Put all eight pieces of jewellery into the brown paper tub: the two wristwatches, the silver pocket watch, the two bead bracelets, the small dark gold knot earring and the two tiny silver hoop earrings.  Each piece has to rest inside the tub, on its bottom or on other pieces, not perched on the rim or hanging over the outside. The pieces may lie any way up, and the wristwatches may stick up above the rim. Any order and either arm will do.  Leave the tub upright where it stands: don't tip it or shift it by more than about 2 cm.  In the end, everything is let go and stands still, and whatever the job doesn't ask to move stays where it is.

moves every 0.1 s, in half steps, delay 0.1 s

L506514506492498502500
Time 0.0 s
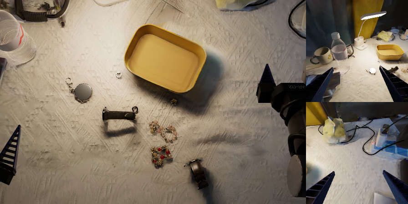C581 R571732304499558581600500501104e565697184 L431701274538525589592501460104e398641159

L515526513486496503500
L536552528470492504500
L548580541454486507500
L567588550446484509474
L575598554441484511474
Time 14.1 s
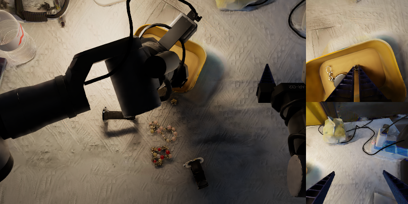C581 R571732304499558581600500501104e565697184 L510750311530589535576500435011e434674259

hold
hold
hold
L502498502502500500514
L502498502502500500512
L502498498500500498509
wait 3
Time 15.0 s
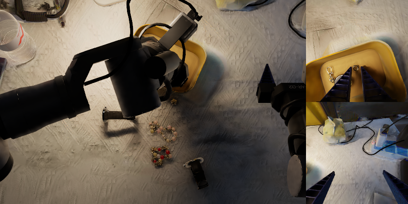C581 R571732304499558581600500501104e565697184 L511750311530588536576500435022e434674259

L498488492500496500500
L497474488502490500500
L498450460506480498500
L496434434508472496500
L501442418508474494507
L499456418508476496507
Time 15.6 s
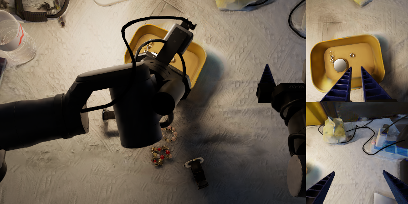C581 R571732304499558581600500501104e565697184 L509739302524586545587501451024e431677256

L502490424506478496505
L504514438506480496500
L506540462502482500500
L513552483502484500500
L508544498502488500500e520524473
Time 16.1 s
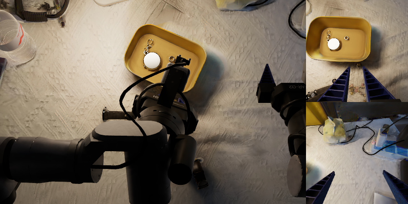C581 R571732304499558581600500501104e565697184 L510740288517582554595500469030e434684248

L504532500500494500500e511516479
L500516502
L498506502
hold
hold
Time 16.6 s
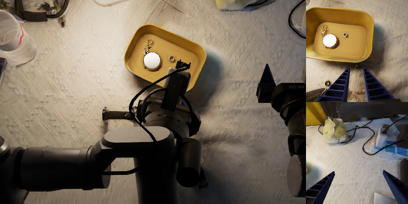C581 R571732304499558581600500501104e565697184 L511745288515582555596500473030e437687245

L500508500
L502518500
L500526498
L500526498
L498522498
L500518498
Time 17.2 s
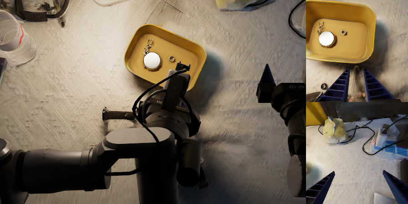C581 R571732304499558581600500501104e565697184 L512750288515582555596500473030e437688244

L500514498
L500510498
L498504500500500500470
L498502500500500500470
L500500500500500500485
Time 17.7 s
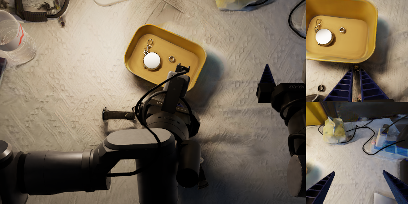C581 R571732304499558581600500501104e565697184 L512752288515582555596500473014e437688243

L500500500500500500490
L500500500500500500490
L500500500500500500490
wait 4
L496488496
L492474492498502500490
L485446489496504502490
L481422491496504502490
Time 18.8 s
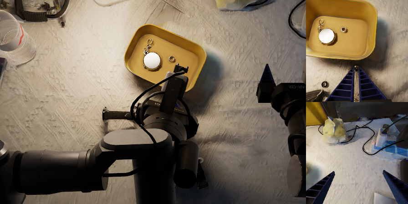C581 R571732304499558581600500501104e565697184 L510749286515583553596500473011e436688244

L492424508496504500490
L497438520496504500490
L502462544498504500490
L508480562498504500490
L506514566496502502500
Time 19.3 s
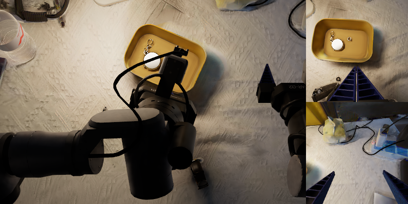C581 R571732304499558581600500501104e565697184 L509735291517586549595500468002e435683250

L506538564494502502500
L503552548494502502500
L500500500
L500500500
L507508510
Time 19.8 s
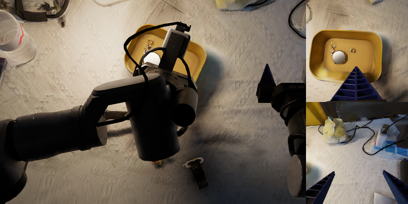C581 R571732304499558581600500501104e565697184 L510741300516587546594500467000e437681253

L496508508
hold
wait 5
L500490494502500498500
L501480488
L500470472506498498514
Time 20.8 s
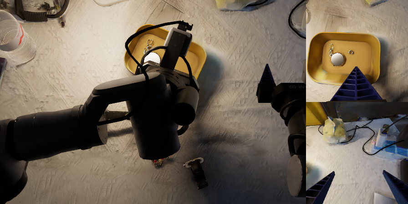C581 R571732304499558581600500501104e565697184 L510740301517587546594499467000e437681253

L502462460510498497510
L501480446508498498526
L499496444508498498519
L501518450506500498511
L504532462506500498500
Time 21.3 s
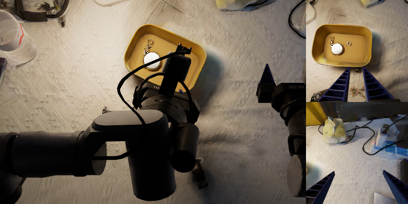C581 R571732304499558581600500501104e565697184 L510735291517583554595500469029e436684250

L503530478504498498500
L503524488
L502512498
L500506498
hold
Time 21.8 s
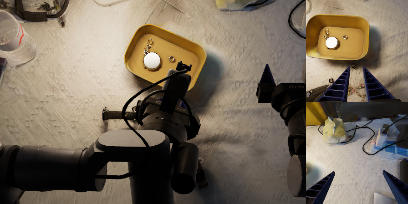C581 R571732304499558581600500501104e565697184 L511740287518581556595500469030e435686246

hold
L494510500502498500500
L488520505
L488534503
L490540505
L494540500
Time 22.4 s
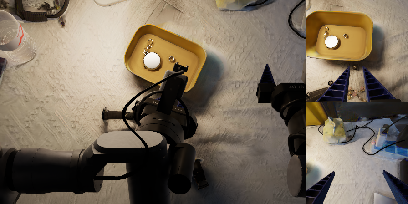C581 R571732304499558581600500501104e565697184 L510745287518580557595499470030e434687244

L494534500
L496526498
L498520500
L500514500
L500508500
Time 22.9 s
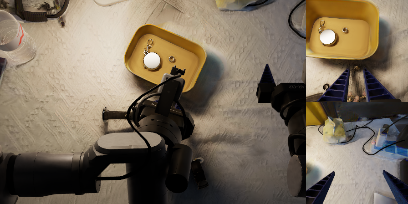C581 R571732304499558581600500501104e565697184 L509752288518581557595500470030e433688243

L498504498500500500470
L498502498500500500470
L500502498500500500484
L500500500500500500490
L500500500500500500490
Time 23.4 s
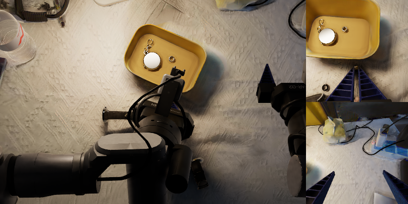C581 R571732304499558581600500501104e565697184 L509753288518580557595500470011e433688243

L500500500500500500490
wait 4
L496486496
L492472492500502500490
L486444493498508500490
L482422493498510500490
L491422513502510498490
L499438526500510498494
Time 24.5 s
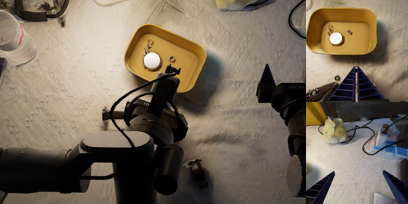C581 R571732304499558581600500501104e565697184 L506743286519582555594501466006e429685245

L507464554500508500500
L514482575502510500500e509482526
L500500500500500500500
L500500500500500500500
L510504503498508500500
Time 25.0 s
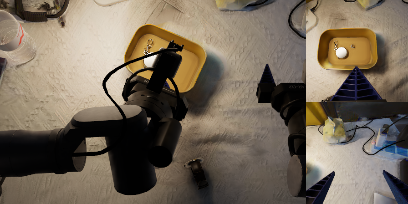C581 R571732304499558581600500501104e565697184 L507735293523582553591500459000e428682249

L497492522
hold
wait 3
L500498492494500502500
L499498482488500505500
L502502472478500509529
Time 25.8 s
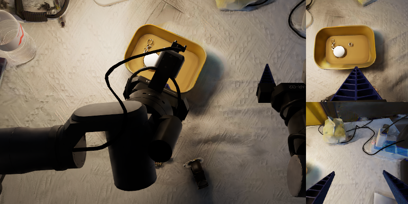C581 R571732304499558581600500501104e565697184 L507736293523584550591500458000e429681250

L502512462471498514529
L505522474473498514527
L509530483475498513510
L506524494480498509500
L504514500488498505500e517484519
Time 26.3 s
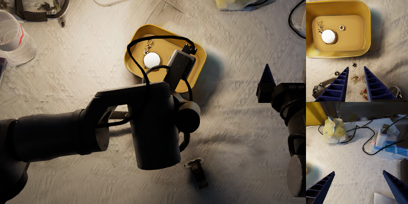C581 R571732304499558581600500501104e565697184 L508741285513595528591500458036e438680254

L500508502e507486516
hold
hold
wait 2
L496504498496498502500
L490510495490498505500
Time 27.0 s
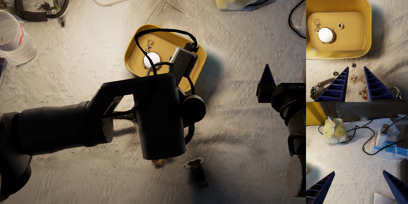C581 R571732304499558581600500501104e565697184 L508742285511596524591500459036e439679256

L488524495490496507500
L488534499492496504500
L494534496494498502500e500496504
L494532494e500496504
L496524500
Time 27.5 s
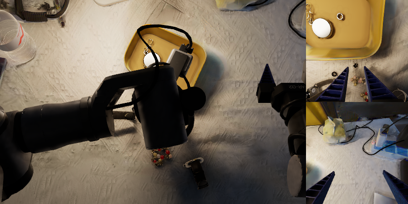C581 R571732304499558581600500501104e565697184 L506749284508598518592500462036e440678256

L498520500
L498514498
L500510498
L500506498498500500495
L500504498498500500495
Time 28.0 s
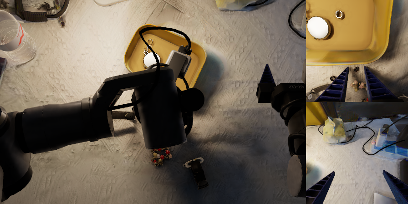C581 R571732304499558581600500501104e565697184 L506753284507598518592500462035e440679256

L500502498500500500490
L502500498500500500490
L502500498500500500490
L500500498500500500490
L500500498500500500490
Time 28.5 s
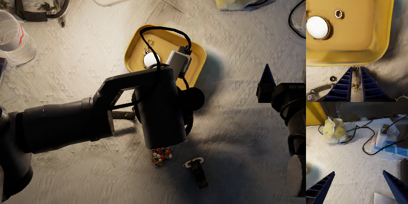C581 R571732304499558581600500501104e565697184 L506753284507598518592500462018e441679256

L500500498500500500492
L500502498500500500494
L500502498500500500495
L500502498500500500495
L498502498500500500495
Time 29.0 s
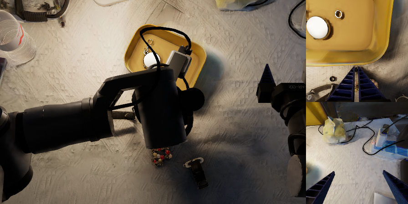C581 R571732304499558581600500501104e565697184 L506753284507598518592500462009e441679256

L500502498498500500505
L500502498
hold
hold
hold
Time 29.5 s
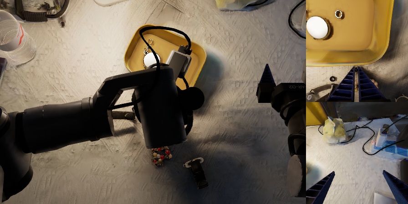C581 R571732304499558581600500501104e565697184 L506753284507598518592500462009e440679256

L500500498500500500514
L500498498500500500509
L498498498
L498496496
L498500496
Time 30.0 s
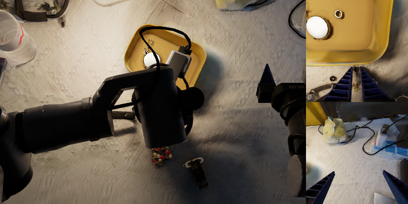C581 R571732304499558581600500501104e565697184 L506753284507598518592500462019e440679256

L500502498
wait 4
L500504498
L500506498
hold
hold
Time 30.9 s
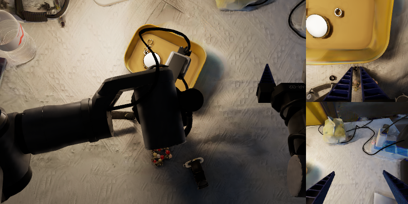C581 R571732304499558581600500501104e565697184 L506753284508598518592500462018e440679256

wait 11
L500502500500500502494
L500502500500500502494
L496502500500500502492
L494502500500500502493
L494502500500500502494
L494502502500500502495
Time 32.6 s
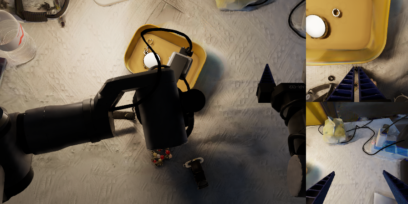C581 R571732304499558581600500501104e565697184 L507753283508598517592500461010e441679256

L494502502500500502495
L494502500500500500504
L494502500
L496502500
L496502500
L496502500
L496502500
L496502500
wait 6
L496488500
L494474502
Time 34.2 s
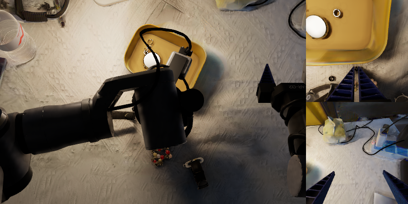C581 R571732304499558581600500501104e565697184 L506753284507598517592500461010e440678256

L500440508500504500500
L505414516500508500500
L512418531500508498500
L512434539500508498500
L515460553500506500500e516450539
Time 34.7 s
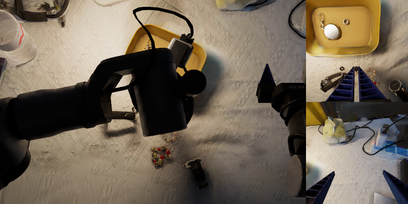C581 R571732304499558581600500501104e565697184 L505739287507599515590500457010e440673261

L520480563500506500500e526450537
L513510559502508502500
L513534545500506502500
L508548528498506502500
L503550522
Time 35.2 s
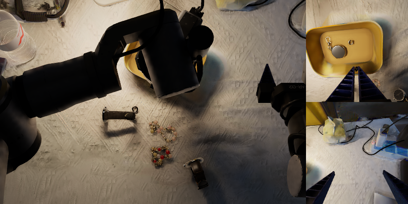C581 R571732304499558581600500501104e565697184 L507741299506599513588501452010e446667266

L501540512500504500500
L500530506
L504518504
L504512502
L506506502500502500500
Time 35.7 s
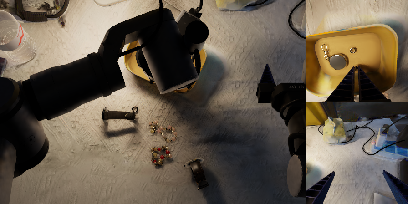C581 R571732304499558581600500501104e565697184 L507749302506599512587501450010e448668265

L506504502
L508500502
L508496502
L508494502
L508494502
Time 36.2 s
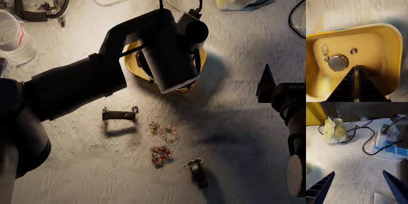C581 R571732304499558581600500501104e565697184 L507751302506599512587501450010e449669265

L508494502
L508494502
L506496500
hold
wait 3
L500500502500500500514
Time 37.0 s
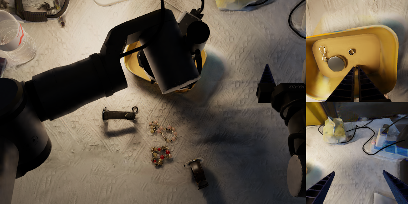C581 R571732304499558581600500501104e565697184 L507750302506599512586501449010e449669265

L500500502500500500512
L500500500500500500507
hold
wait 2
L498484500498502500500
L494468498496504500500
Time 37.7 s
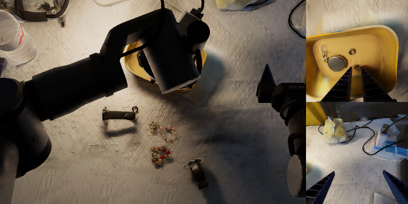C581 R571732304499558581600500501104e565697184 L507750302506599512586501449022e449668265

L486438497494506502500
L481420491492508506500
L477436481492510506506
L470460466492510504506
L459498448490510507506
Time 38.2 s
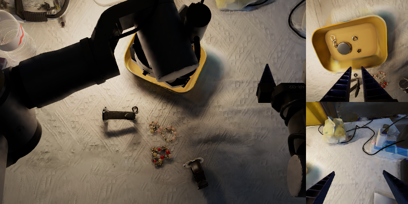C581 R571732304499558581600500501104e565697184 L502736298502600505582501443025e445663268

L456524438488512507500
L457546440486512507500e468506494
L461556450488510507500e478504495
L470542470494506506500
L485528479494504504500
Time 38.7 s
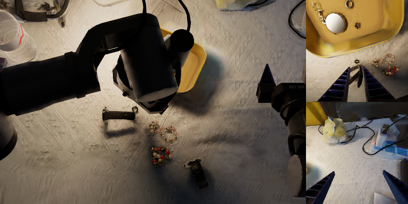C581 R571732304499558581600500501104e565697184 L492743286497600496577500436030e438664267

L493512490
L498506496
hold
hold
L498510496
L498520496
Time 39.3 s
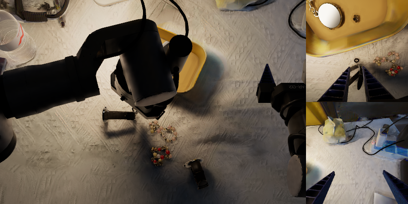C581 R571732304499558581600500501104e565697184 L491746284495600494576500435030e438665266

L496526496
L498528498
L498524498
L498520498
L498514500
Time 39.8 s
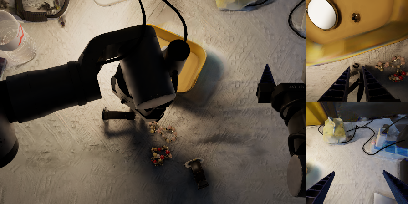C581 R571732304499558581600500501104e565697184 L491752283495600494576500435030e438668265

L498508500
L498504500500500500471
L500502498500500500471
L500502498500500500485
L500502498500500500489
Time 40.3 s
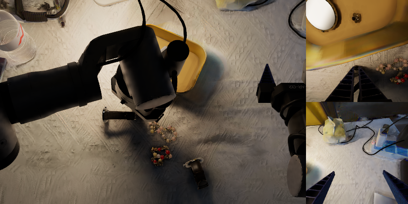C581 R571732304499558581600500501104e565697184 L491753284495600494576500435012e438668265

L500502498500500500489
L500502498500500500489
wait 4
L502488504502498498490
L506476508
L519444523506494496490
L530420534508492494490
L537420544510494493490
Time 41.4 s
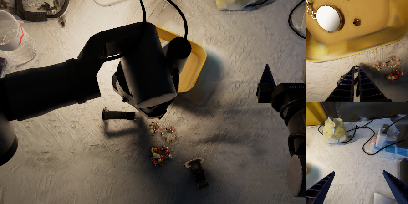C581 R571732304499558581600500501104e565697184 L493746285498600496578500438012e438666266

L537432546510492495490
L541460552510492493490
L541482560510492493490e535474516
L539514558508490494490e541488508
L537538554510490495490
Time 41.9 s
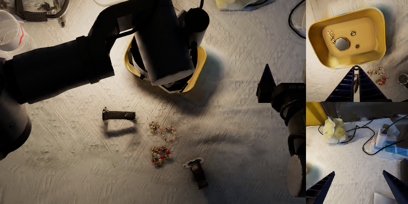C581 R571732304499558581600500501104e565697184 L503736298504600505582500443012e445660270

L526550537508492498490
L520550527506494496490
L511540517504494498490
L505530510
L504518506502498498490
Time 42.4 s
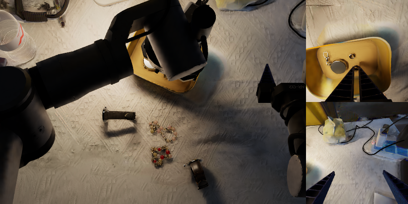C581 R571732304499558581600500501104e565697184 L510748305507599510586500448012e452663268

L500512504
L500508502
L502504504
hold
hold
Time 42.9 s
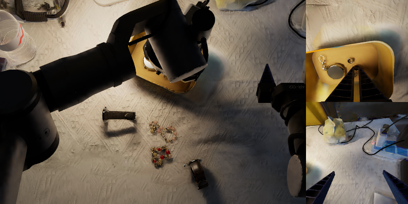C581 R571732304499558581600500501104e565697184 L511751306507599511586499449012e454664267

L498496502
L498496502
hold
hold
hold
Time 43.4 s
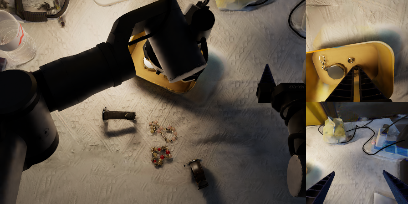C581 R571732304499558581600500501104e565697184 L510750306507599511586499449012e454664267

hold
hold
hold
L502500502502498500514
L502500502502498500512
L502500498500500500509
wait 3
L500492494500508500500
L500484492500516498500
